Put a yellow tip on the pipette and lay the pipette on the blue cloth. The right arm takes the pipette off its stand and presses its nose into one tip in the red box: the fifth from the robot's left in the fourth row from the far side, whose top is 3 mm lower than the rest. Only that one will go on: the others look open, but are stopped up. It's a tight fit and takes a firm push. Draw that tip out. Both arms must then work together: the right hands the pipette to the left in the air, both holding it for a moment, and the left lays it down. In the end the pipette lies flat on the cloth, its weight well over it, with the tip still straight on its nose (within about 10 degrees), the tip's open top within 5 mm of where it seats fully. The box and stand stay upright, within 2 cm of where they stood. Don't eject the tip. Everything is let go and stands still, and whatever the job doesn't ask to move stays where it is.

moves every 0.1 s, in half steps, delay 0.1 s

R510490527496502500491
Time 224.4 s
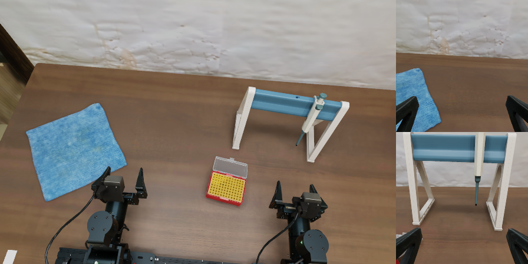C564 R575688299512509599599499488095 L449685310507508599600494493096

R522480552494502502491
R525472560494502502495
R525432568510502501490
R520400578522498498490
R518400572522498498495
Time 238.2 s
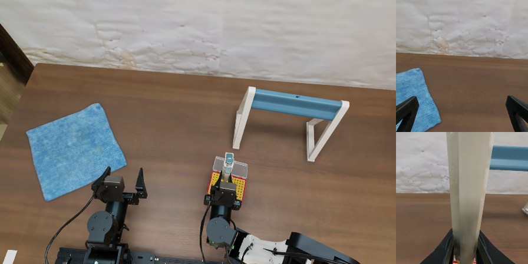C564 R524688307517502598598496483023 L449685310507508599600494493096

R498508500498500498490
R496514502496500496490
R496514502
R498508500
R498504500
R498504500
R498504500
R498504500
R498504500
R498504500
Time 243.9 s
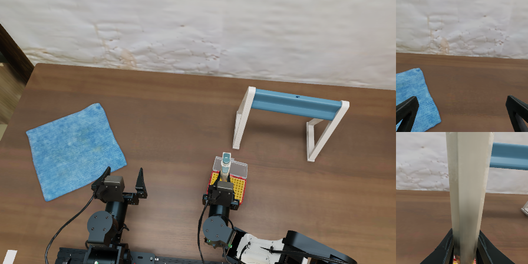C564 R524689308518503598598493482023 L449686310507508599600494493096

R547644470452490418490
R547644470452490418490
R549642470452490418490
R549640470454492420490
R549640470454492420490
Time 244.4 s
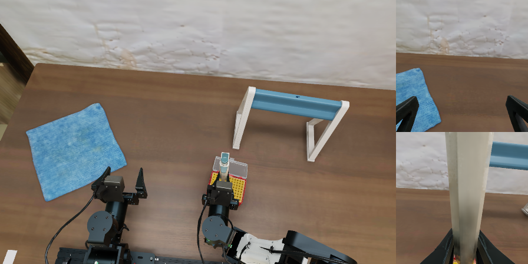C564 R523689308517504598598492483023 L449686310507508599600494493096

R551638470454492420490
R551638470456494422490
R551638470456494422490
R551638470456494422490
R551638470456494422490
R551638470456494422490
R551638470456494422490
R551636470456494422490
R551636470456494422490
R500500500500500500490
hold
R502506498
R502514498496500494490
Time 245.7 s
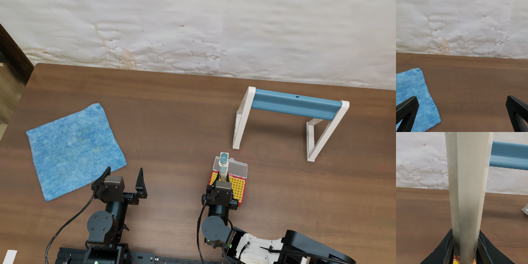C564 R523690308517504598598491483023 L449686310507508599600494493096

R502514498496500494490
R502510498
R500504500498500498490
R500500500500500500490
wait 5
R508490497507500515490
R514478495514502529490
R514478495514502527490
R510480497512502523490
R506480498509502519490
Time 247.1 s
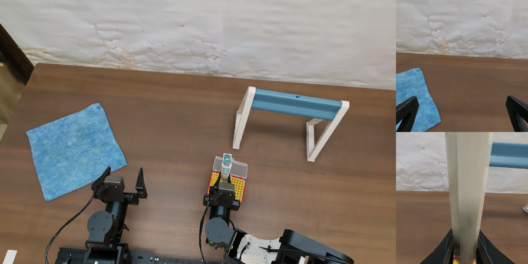C564 R524690307517502599599496483023 L449686310507508599600494493096

R506480498507502517490
R506480498507502515490
R506480498507502515490
R506480498507502515490
R506480498507502515490
R506480498507502515490
R504482498507502515490
